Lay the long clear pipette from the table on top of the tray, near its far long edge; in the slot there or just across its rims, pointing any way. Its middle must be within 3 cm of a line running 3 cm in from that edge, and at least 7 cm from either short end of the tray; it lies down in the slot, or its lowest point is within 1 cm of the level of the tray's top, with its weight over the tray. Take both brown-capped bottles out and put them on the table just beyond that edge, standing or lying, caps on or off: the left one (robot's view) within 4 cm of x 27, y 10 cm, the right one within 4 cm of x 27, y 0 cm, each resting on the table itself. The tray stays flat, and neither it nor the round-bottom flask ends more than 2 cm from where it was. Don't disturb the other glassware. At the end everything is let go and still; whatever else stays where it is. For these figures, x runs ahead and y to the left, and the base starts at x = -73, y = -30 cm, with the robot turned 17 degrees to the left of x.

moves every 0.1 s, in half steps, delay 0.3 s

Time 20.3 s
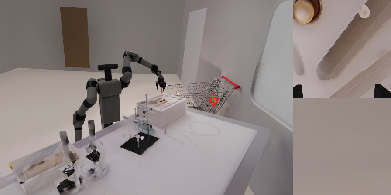C520 R351802572507582443437459434089e346690647 L535657720499600500400500494052e453567723

B519496488
B519496488
B519496488
B514497492
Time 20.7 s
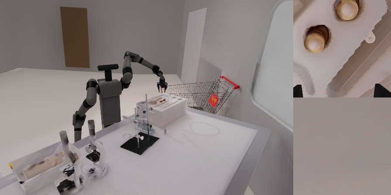C520 R350802569506582443436459435089e347690643 L538657712499600500400500497052e456567716

B509498496
hold
hold
hold
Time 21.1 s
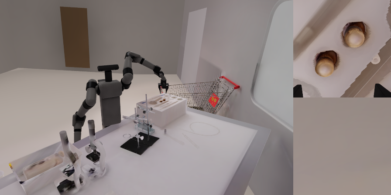C520 R349802566504582443434459437089e347690641 L540657705499600500400499499052e458567712

hold
L506510510500500500495
L510524521500500500495
L515538532500500500493
L517544536
L515536528
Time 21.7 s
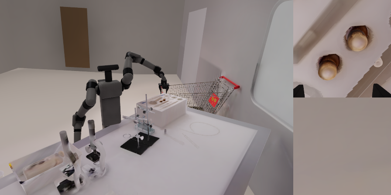C520 R349802566504582443434459437089e347690640 L541659707500600500400500499047e460568711

L510526521
L506510510
L501504507
hold
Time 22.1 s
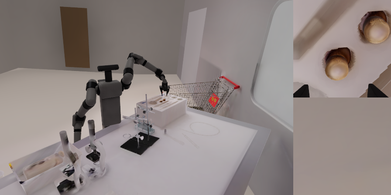C520 R349802566504582443434459437089e347690640 L544667712500600500400500499043e465570712

hold
hold
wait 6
L499514502
L498532504
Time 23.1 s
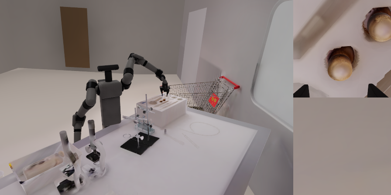C520 R349802566504582443434459437089e347690640 L544667713500600500400500499043e467571712

L496536503
L499530497
L501524498
L500524500
L502512501500502500471
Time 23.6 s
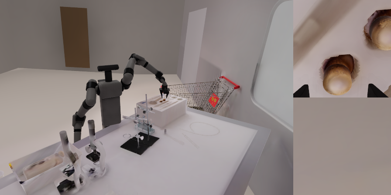C520 R349802566504582443434459437089e347690640 L543673713500600500400500499043e469572713

L501500498500502500471
L501496498500500500485
L501496498500500500493
L501496498498500499493
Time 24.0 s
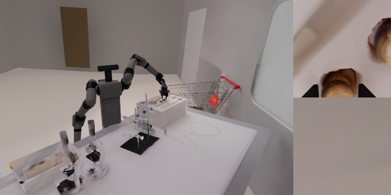C520 R349802566504582443434459437089e347690640 L543678713500600500400500500021e471573713

L500496500500500500493
L500474500
L500454500
L500430500
L500420500
L500434500
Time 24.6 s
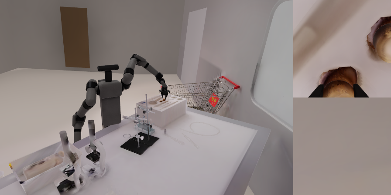C520 R349802566504582443434459437089e347690640 L543674714499600500400499500021e469572712

L500452500
L499476493
L503488490
L500494491
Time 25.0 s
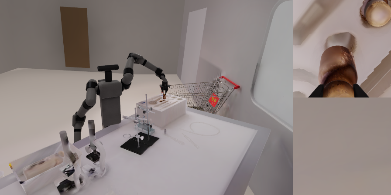C520 R349802566504582443434459437089e347690640 L543663715499600502400499499021e464570712

L500494491
L500494491
L500494491
L500494491
L501494494
L502496496
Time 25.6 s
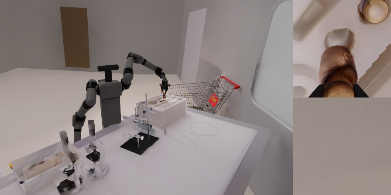C520 R349802566504582443434459437089e347690640 L543662715499600501400499499021e463569712

hold
hold
L516498490498494499490
L534498482498490499490
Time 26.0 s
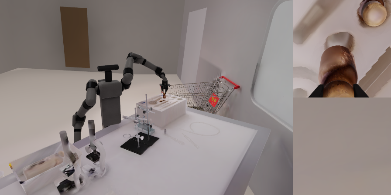C520 R349802566504582443434459437089e347690640 L543661714499600501400499500021e464570712

L569500466500482500504
L590502456502476501500
L604508443503474504490
L608514439502470505490
L613516439501468503504
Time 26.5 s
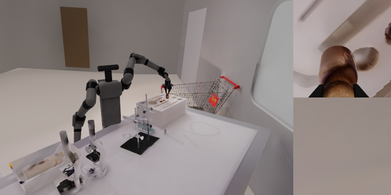C520 R349802566504582443434459437089e347690640 L556660707502600499401501487021e474572710

L608518439501470503500
L592524448502472505490
L578526457502474505490
L555550477504482505504
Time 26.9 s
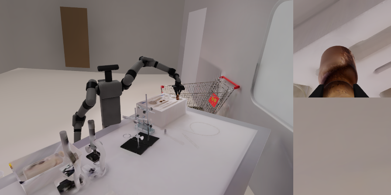C520 R349802566504582443434459437089e347690640 L580659694502600499406501466021e494580702

L537568485503488504500
L516600499504494505490
L506620505
L499628506502500501504
